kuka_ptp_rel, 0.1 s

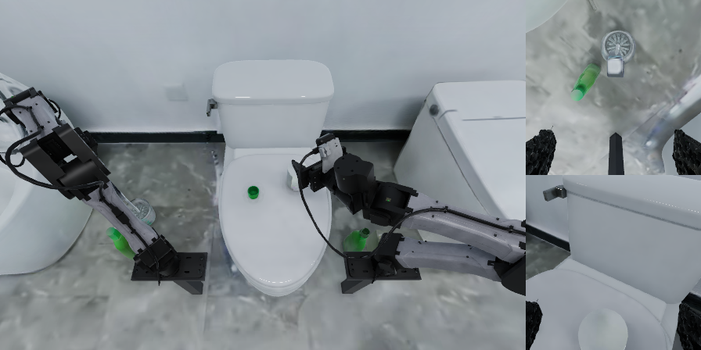R joints 60 50 35 -7 30 9, 229 -87 629, 84 44 -33, 48 -88 4, 93. L joints 44 118 108 -75 0 1, 300 602 520, 6 6 -100, 67 -74 -1, 80. Camera -195 38 1228, 52 0 -85, 0 -100 0

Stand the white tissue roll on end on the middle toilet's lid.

R: PTP_REL {A1 0.11, A2 0.73, A3 -0.28, A4 1.25, A5 0.10, A6 -0.15}
R: GRIP(94.0)
L: PTP_REL {A1 -0.01, A2 0.47, A3 0.33, A4 -0.28, A5 0.09, A6 -0.04}
L: GRIP(80.4)
